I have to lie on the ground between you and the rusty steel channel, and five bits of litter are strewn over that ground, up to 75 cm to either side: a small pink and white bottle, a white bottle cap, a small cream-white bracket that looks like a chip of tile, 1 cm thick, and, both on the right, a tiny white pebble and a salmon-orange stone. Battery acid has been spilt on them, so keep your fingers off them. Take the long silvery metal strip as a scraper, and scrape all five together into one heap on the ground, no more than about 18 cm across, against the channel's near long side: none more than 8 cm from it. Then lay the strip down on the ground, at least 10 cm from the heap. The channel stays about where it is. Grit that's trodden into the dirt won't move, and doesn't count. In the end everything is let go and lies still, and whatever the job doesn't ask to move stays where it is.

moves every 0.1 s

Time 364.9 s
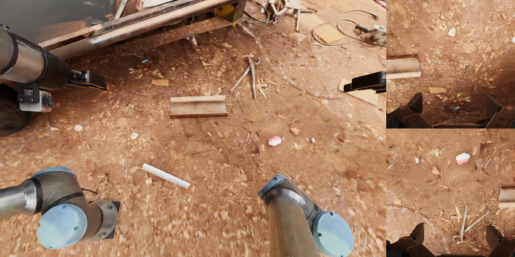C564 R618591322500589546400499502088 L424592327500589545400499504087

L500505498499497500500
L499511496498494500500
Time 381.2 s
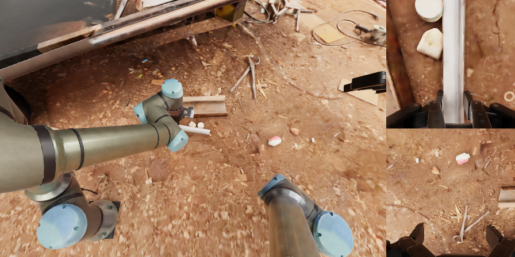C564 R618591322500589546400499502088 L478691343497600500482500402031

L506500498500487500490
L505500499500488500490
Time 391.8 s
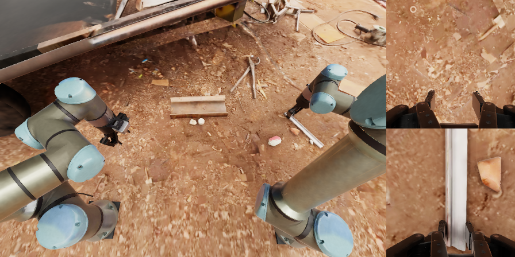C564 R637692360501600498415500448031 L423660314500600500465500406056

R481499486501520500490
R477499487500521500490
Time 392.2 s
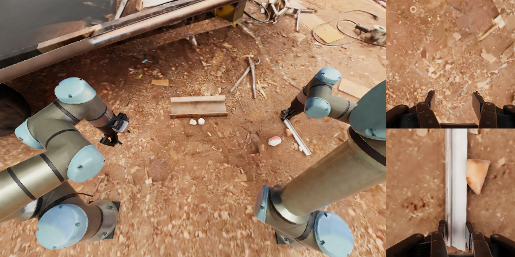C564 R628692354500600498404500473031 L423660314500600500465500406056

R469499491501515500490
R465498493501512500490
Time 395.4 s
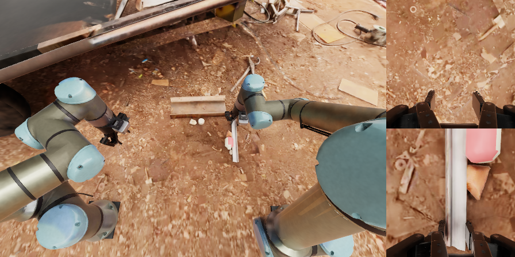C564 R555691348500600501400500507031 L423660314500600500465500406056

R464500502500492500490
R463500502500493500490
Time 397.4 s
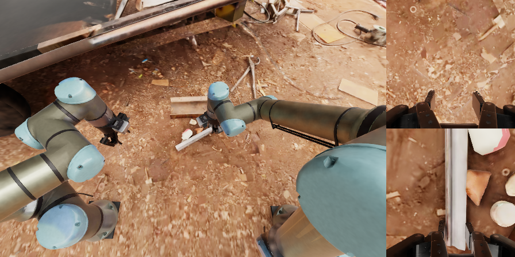C564 R525692339502600501454501589031 L423660314500600500465500406056

R494498495501522500490
R494498496500521500490
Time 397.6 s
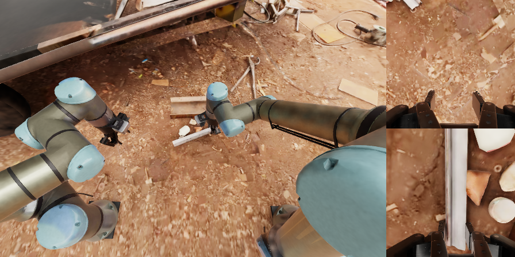C564 R524692338503600500467500594031 L423660314500600500465500406056

R495499496501518500490
R495499497500516500490
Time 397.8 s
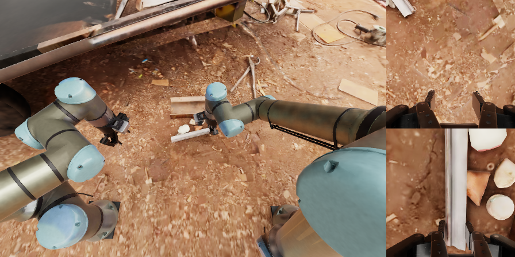C564 R524691338503600500476500597031 L423660314500600500465500406056

R495500497500513500490
R495499498500512500490
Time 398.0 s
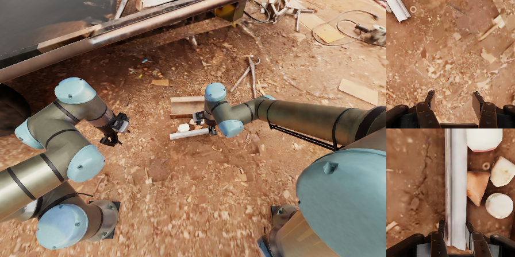C564 R523691337503600500487500599031 L423660314500600500465500406056

R496500498500510500490
R497500499500508500490
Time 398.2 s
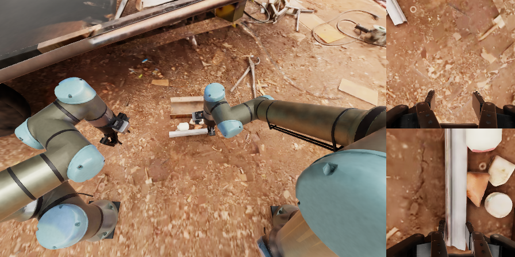C564 R522691337503600500492500600031 L423660314500600500465500406056

R498500500500505500490
hold
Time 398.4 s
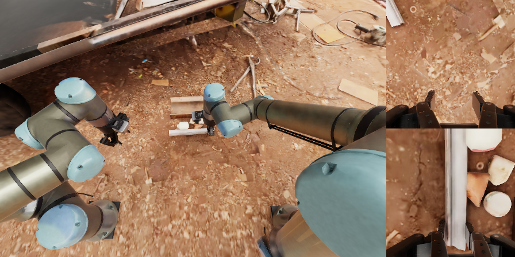C564 R522691337503600500496500600031 L423660314500600500465500406056

hold
hold
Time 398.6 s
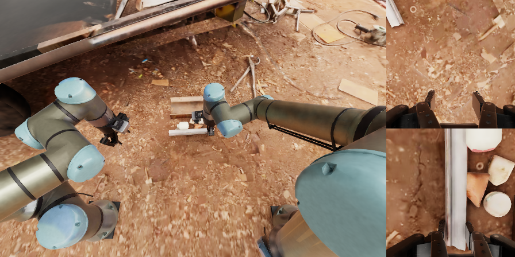C564 R522691337503600500496500600031 L423660314500600500465500406056

hold
R500499492
R500498485
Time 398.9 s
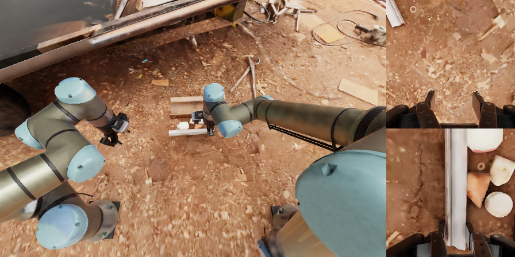C564 R522691335503600500496501600031 L423660314500600500465500406056

R501497468500500501490
R502496458
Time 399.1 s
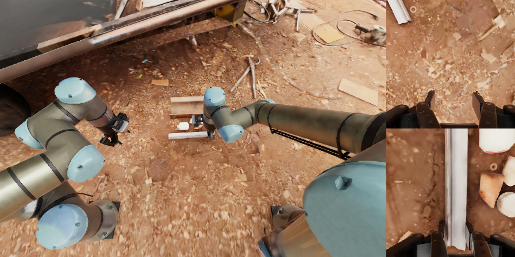C564 R522691332503600499496501600031 L423660314500600500465500406056

R503496447
R502495446
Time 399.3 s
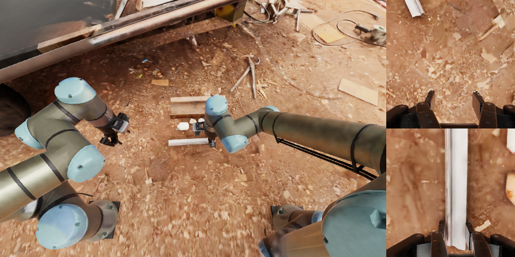C564 R522691319502600499496501600031 L423660314500600500465500406056

R502496448
R502496453
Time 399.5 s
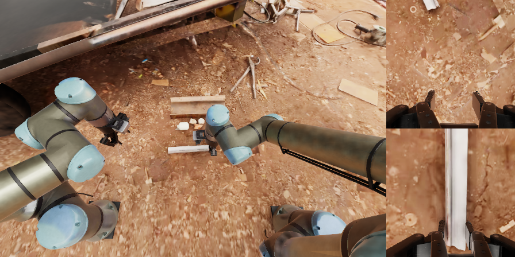C564 R523690312502600499496501600031 L423660314500600500465500406056

R502502468
R501506481
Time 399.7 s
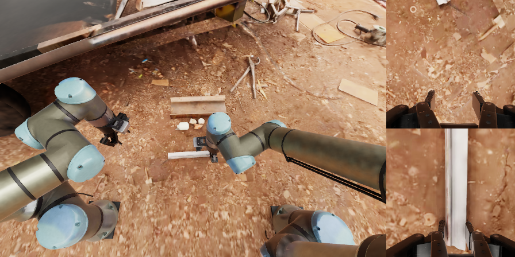C564 R523690305502600500496501600031 L423660314500600500465500406056

R500506493500500500518
R500503497500500500518
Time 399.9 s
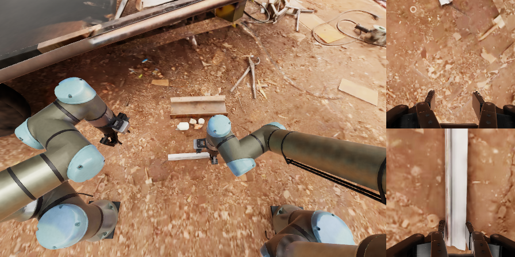C564 R523691303502600500496500600034 L423660314500600500465500406056

R500500500500500500518
R500500500500500500512
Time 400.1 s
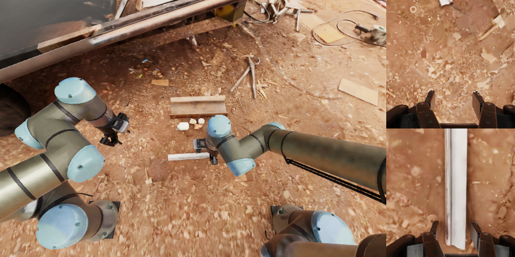C564 R523691303502600500496500600049 L423660314500600500465500406056

hold
hold
R500493500
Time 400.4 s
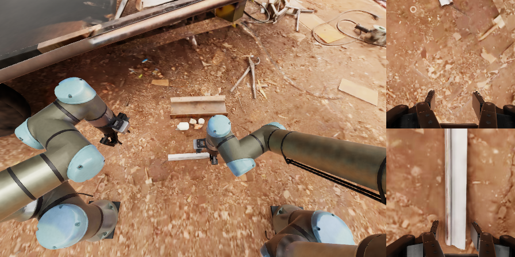C564 R523691303502600500496500600049 L423660314500600500465500406056

R500486500
R501468500
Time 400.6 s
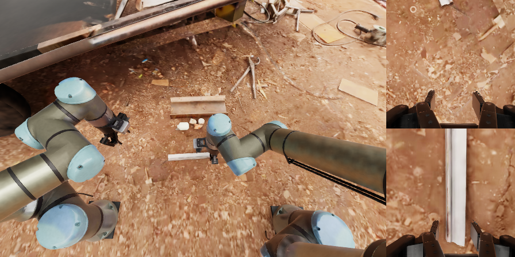C564 R523688303503600499496501600049 L423660314500600500465500406056

R502456499
R521450494501495501505
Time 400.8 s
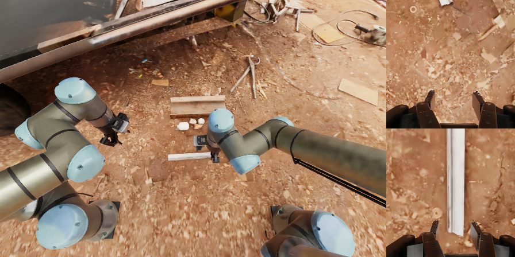C564 R524680302502600499495501600049 L423660314500600500465500406056

R539454488501492501505
R555462483500489501508
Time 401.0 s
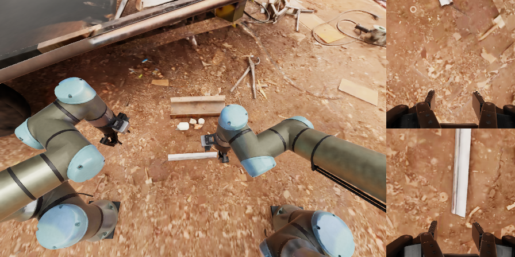C564 R532671300502600500489500599053 L423660314500600500465500406056

R558468481500488501500
R555475483500489501506
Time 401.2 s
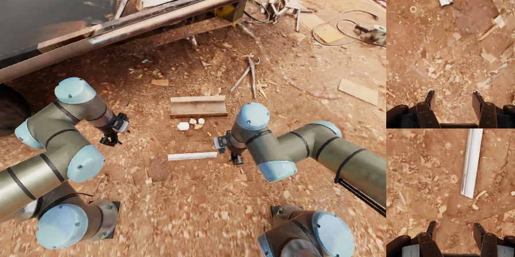C564 R543666296501600500482500598057 L423660314500600500465500406056

R548478484500490501500
R533485489500494501500
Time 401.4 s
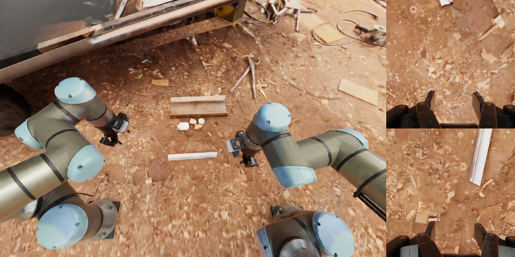C564 R551662294501600500476500597059 L423660314500600500465500406056

R523489492500495501500
R510495497
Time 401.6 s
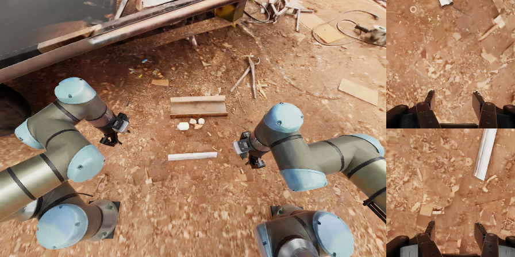C564 R555660293500600500474500596059 L423660314500600500465500406056

R504498498
hold
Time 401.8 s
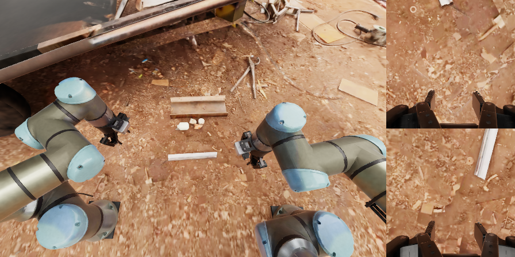C564 R555660292500600500473500596059 L423660314500600500465500406056

hold
hold
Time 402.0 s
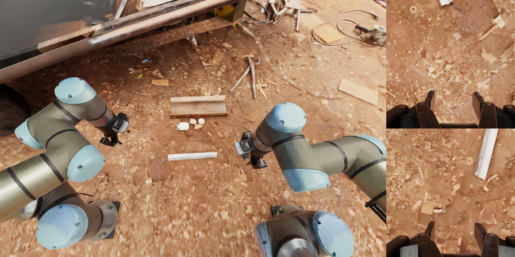C564 R555660292500600500473500596059 L423660314500600500465500406056

hold
hold
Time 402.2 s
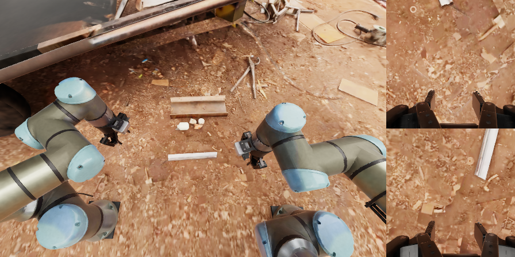C564 R555660292500600500473500596059 L423660314500600500465500406056

hold
hold
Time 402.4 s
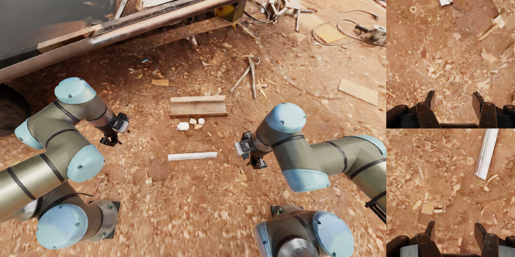C564 R555660292500600500473500596059 L423660314500600500465500406056

hold
hold
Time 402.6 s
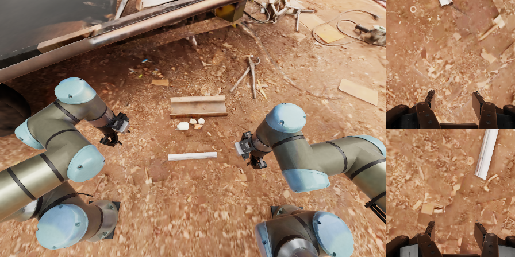C564 R555660292500600500473500596059 L423660314500600500465500406056

hold
hold
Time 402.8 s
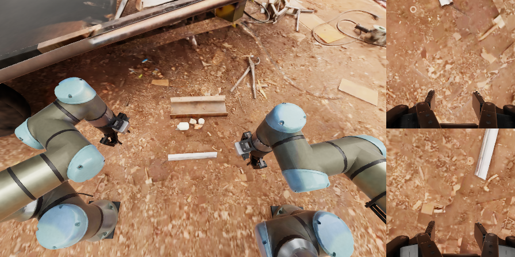C564 R555660292500600500473500596059 L423660314500600500465500406056

done
